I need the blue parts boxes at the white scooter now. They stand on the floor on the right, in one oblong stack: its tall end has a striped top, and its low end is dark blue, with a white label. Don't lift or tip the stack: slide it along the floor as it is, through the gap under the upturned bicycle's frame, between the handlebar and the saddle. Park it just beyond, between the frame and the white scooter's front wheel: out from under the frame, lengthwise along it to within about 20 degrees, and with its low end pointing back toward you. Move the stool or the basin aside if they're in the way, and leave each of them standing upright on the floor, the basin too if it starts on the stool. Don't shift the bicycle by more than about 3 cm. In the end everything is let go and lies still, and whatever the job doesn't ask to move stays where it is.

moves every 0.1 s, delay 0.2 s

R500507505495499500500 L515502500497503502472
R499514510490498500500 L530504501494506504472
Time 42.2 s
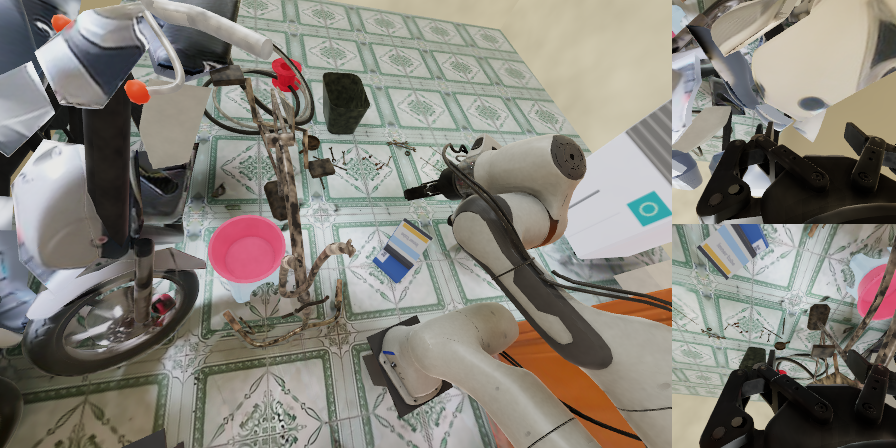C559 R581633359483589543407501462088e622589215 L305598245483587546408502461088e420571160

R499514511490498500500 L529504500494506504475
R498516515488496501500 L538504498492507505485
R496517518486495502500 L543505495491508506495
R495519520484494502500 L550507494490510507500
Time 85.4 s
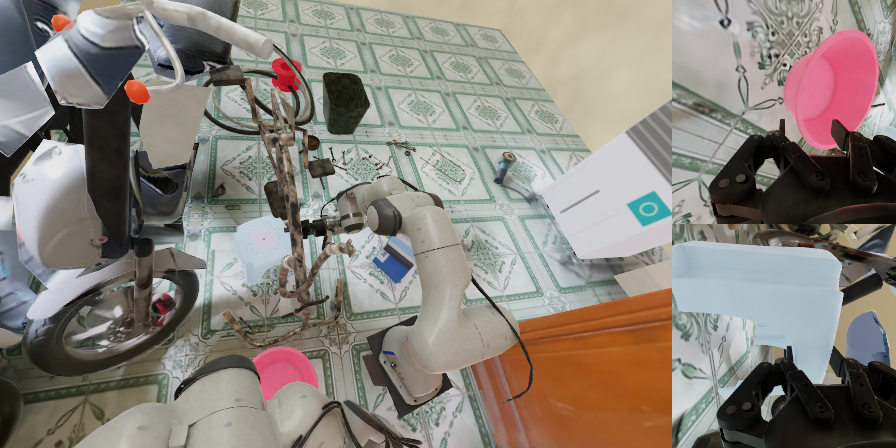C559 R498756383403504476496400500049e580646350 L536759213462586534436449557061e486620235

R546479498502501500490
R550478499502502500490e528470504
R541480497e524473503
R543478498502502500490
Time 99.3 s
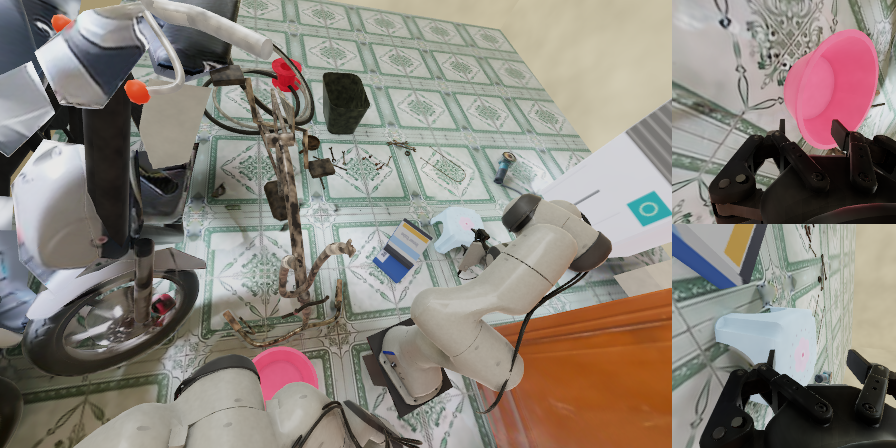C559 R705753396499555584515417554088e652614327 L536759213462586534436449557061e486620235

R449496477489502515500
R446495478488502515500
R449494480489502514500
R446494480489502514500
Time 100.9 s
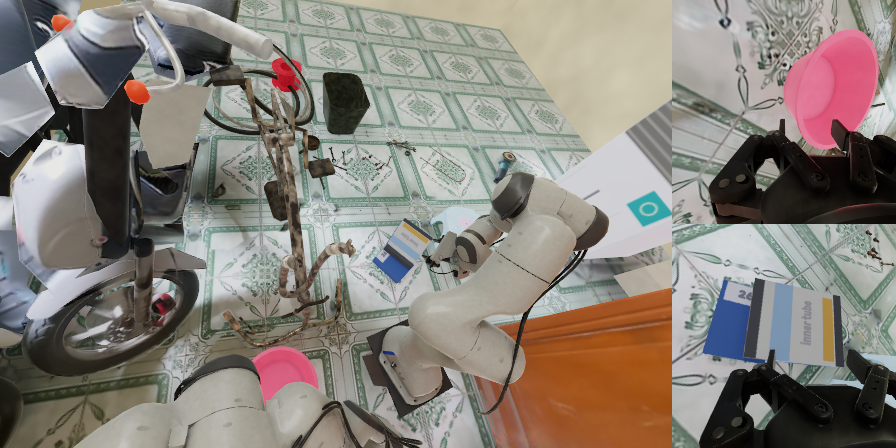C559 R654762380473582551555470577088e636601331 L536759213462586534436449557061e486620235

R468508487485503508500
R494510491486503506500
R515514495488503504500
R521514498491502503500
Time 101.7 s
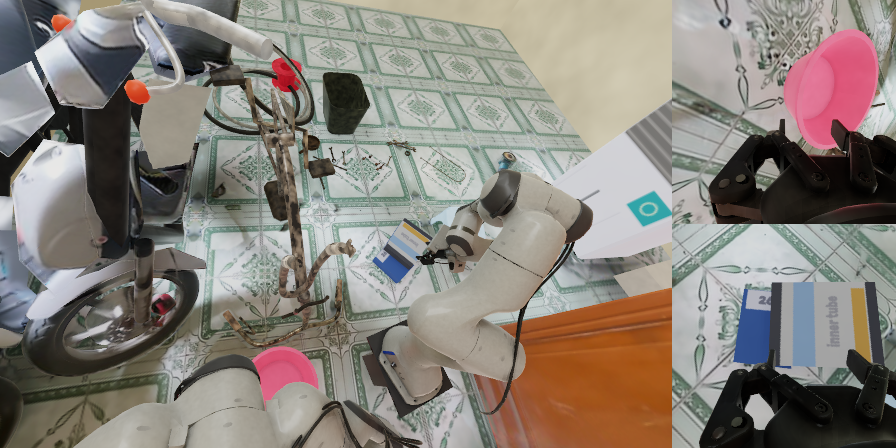C559 R653767379469589534562492578088e633604335 L536759213462586534436449557061e486620235

R520513500496501503500
R513511500496500504500
R508509499497500504500
R505507499498499504500
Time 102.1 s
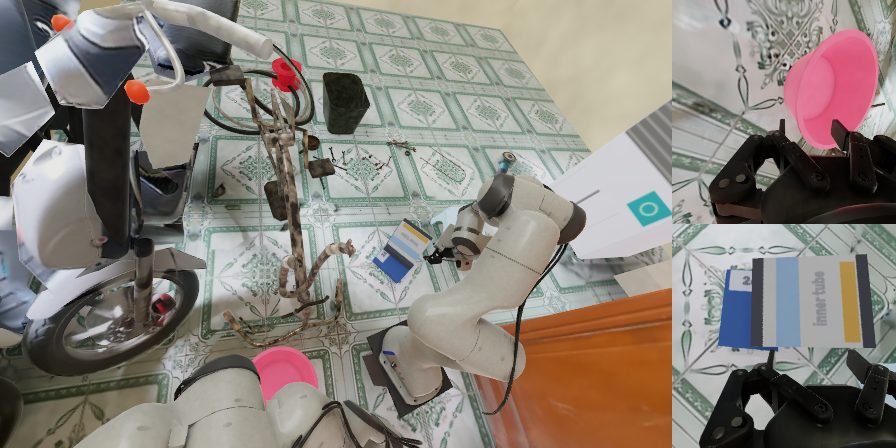C559 R664771380472591530564495577088e635609337 L536759213462586534436449557061e486620235

R502506498498499504500
R500506498498499504500
R500505497498499504500
R499505497498499504500
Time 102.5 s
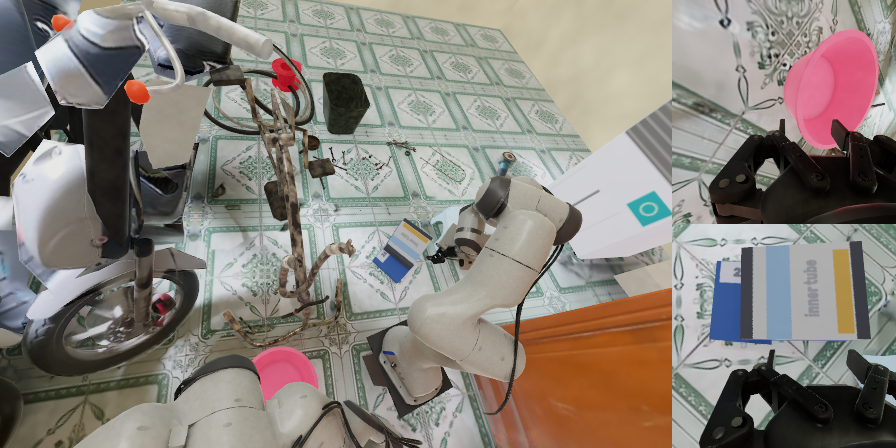C559 R668772381472592529565496576088e636612338 L536759213462586534436449557061e486620235

R498504496498499505500
R495503496499499505500
R493502495499499505500
R491502495499498504500
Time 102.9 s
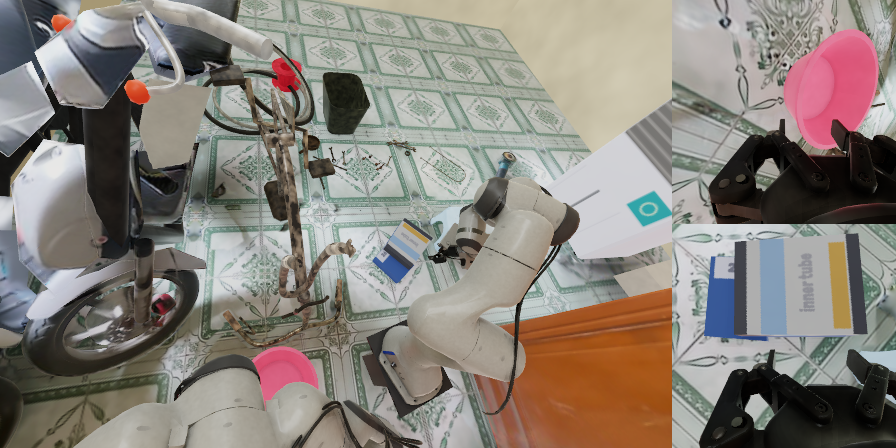C559 R671773382473592528565497576088e637613338 L536759213462586534436449557061e486620235

R490501495499498504500
R490501495499498504500
R490501494499498504500
R492501494499499504500
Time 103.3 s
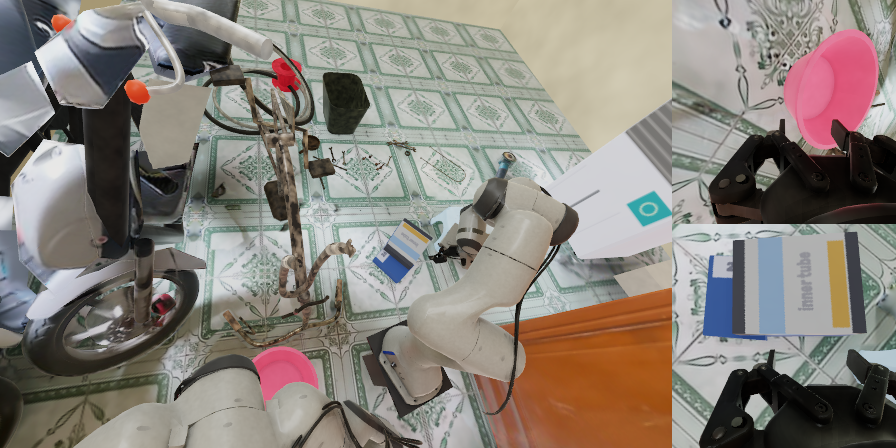C559 R671774382472592528565497576088e637614338 L536759213462586534436449557061e486620235

R494501495
R496500497
R497499498
R498498499
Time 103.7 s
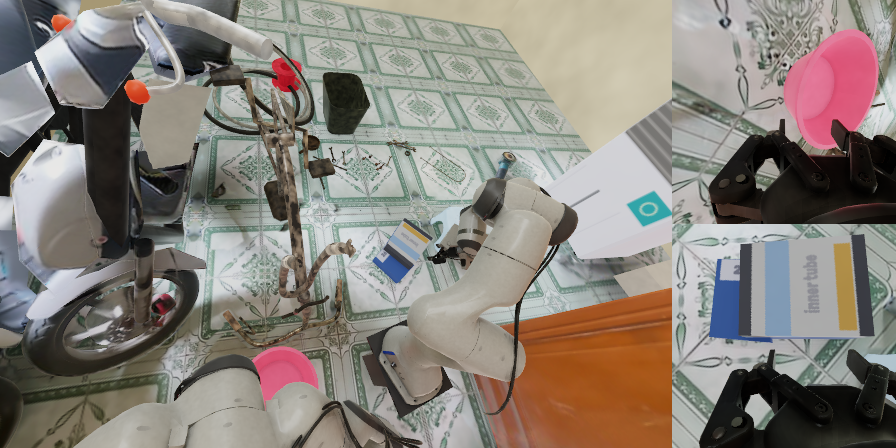C559 R669774381469591526564500577088e637614339 L536759213462586534436449557061e486620235

R499498499
R499498499
R499498499
R499498499
hold
R500498500
R500498500
R500498500
R500498500
R500498500
R500498501
R500498501
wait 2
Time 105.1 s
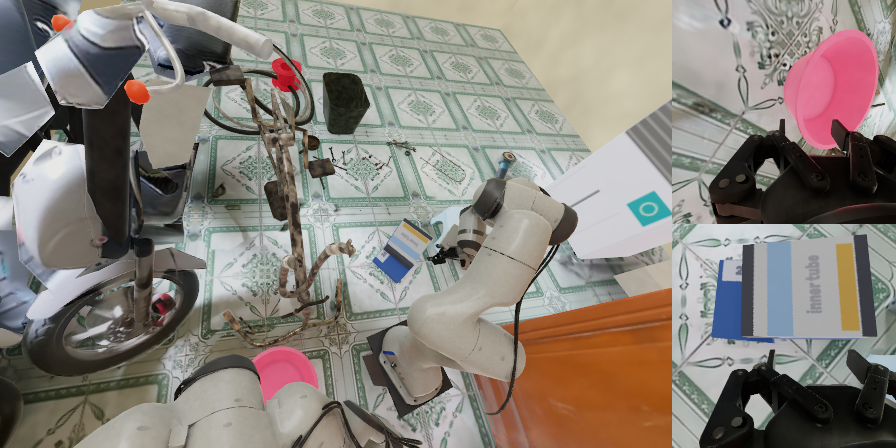C559 R669774381469591526564500577088e636614339 L536759213462586534436449557061e486620235

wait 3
R501513499
R503526499
R504540499
R507553500
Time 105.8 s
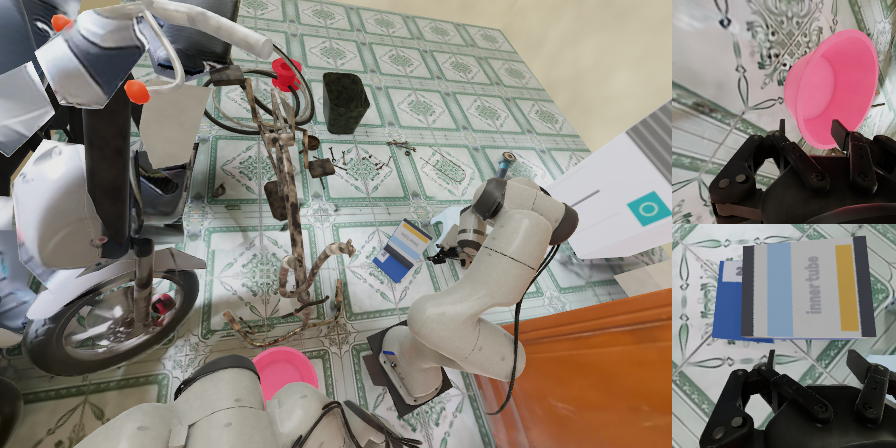C559 R668774380468591526564500577088e637615339 L536759213462586534436449557061e486620235

R509559504
R510562507
R505550512504500499500
R499538517504500499500
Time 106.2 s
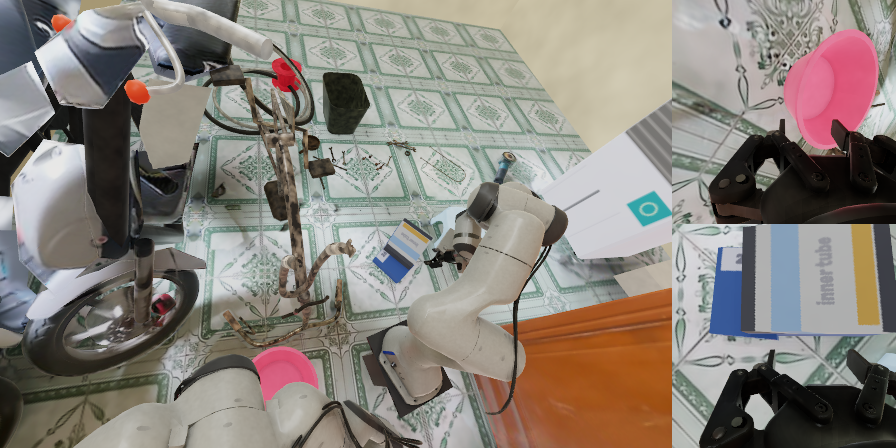C559 R668785378468592523564503577088e638623341 L536759213462586534436449557061e486620235

R495525522504500499500
R492517525504500498500
R489513529504497498500
R485512531503494497500e494515506
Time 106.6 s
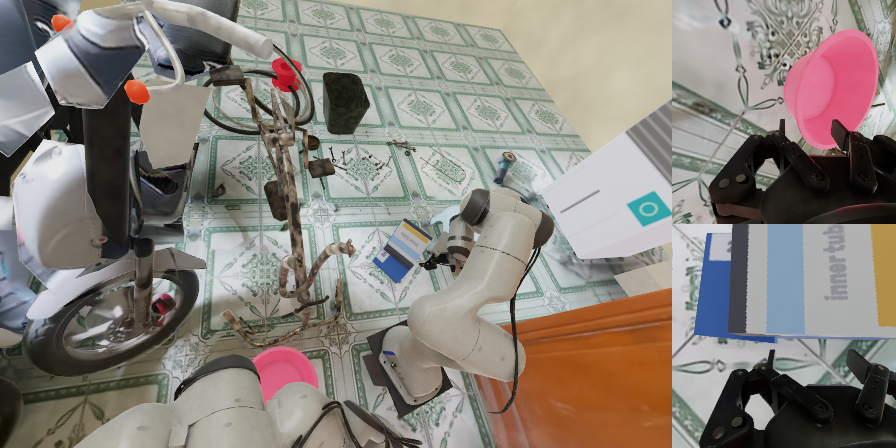C559 R666792380466591524563503578088e638629343 L536759213462586534436449557061e486620235

R482513533502490497500
R476513538502487498500
R469513542502486499500
R464513543502486500500
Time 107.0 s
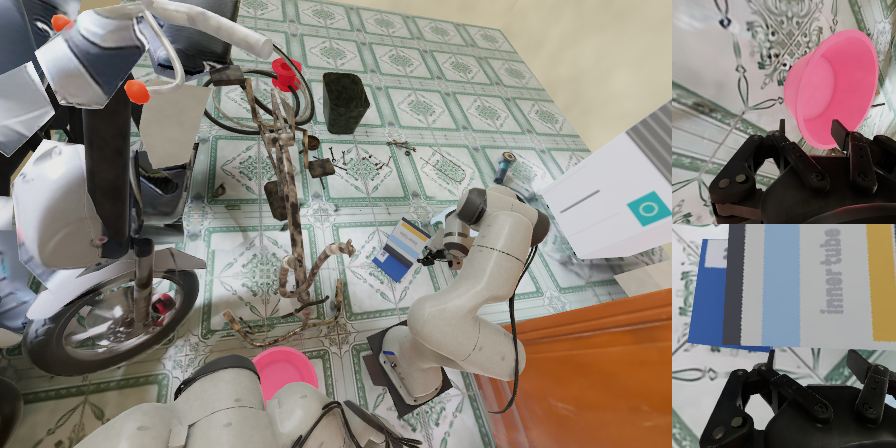C559 R663791386467592522557501582088e635630344 L536759213462586534436449557061e486620235

R461513541502486501500
R460514539501485502500
R459514536501486502500
R458513535501486503500
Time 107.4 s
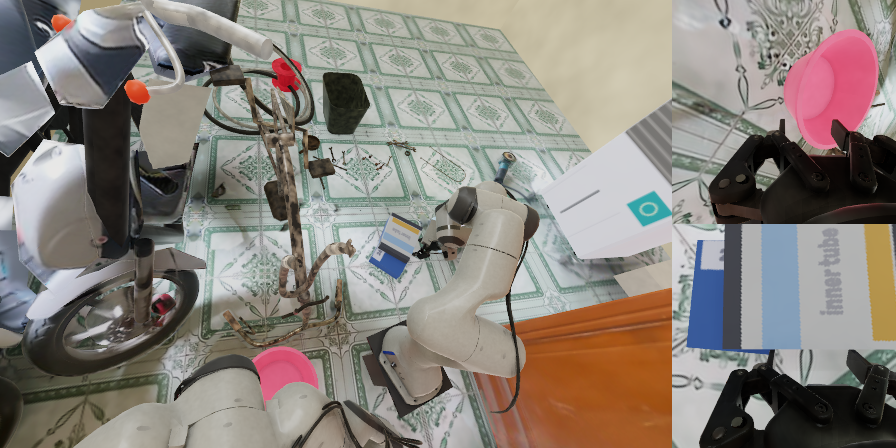C559 R657791394466592518547500588088e631632346 L536759213462586534436449557061e486620235

R457513533501486503500
R455513532501486503500
R454513530501486503500
R453512529501486503500
